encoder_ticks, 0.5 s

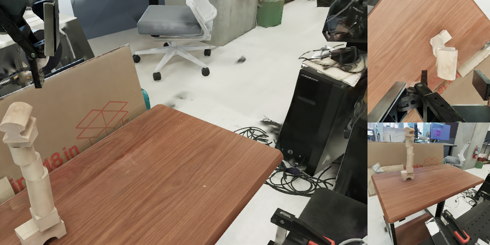R joints 14 14 1 -100 -2 116 59, 616 160 280, 2 0 -100, 69 73 1, 64. Camera 210 335 481, 52 -65 -55, -78 -63 0
2208,2210,2060,912,2027,3362,2723,64

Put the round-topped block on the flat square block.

2206,2154,2061,861,2033,3346,2719,63
